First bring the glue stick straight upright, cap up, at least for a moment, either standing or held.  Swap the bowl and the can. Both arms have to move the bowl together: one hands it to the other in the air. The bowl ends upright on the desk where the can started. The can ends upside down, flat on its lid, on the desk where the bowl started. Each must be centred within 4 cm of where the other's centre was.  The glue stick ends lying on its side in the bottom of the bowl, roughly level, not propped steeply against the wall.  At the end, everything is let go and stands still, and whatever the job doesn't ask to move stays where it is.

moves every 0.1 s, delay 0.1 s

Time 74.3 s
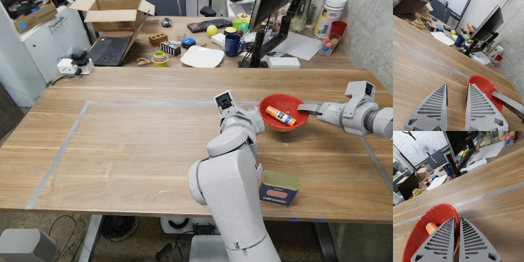C546 R585634410468554578588547503010e622605263 L534622386524551583586449506046e521613245

R475492491 L492502501
R474496491498500500492 L496499501
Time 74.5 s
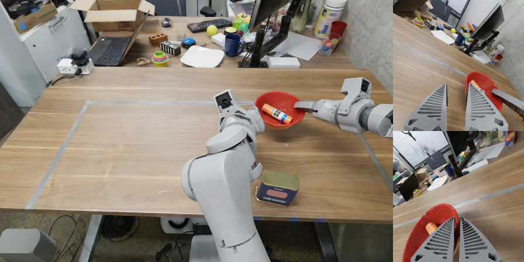C546 R581632409470555578589546502010e619605263 L533622385524552582586450506046e518613246

R479499492 L498499501
R481497494 L498499501e488503498
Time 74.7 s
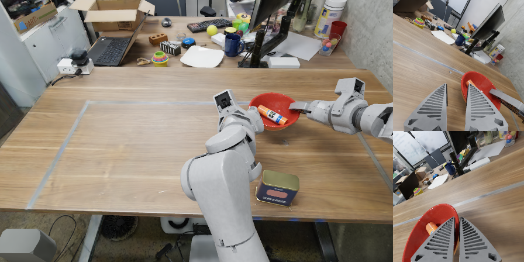C546 R577632407471556577589545500010e616605263 L533622386524552582586450506046e517613246

R487497496 L498499501e485503498
R491499497 L495503500
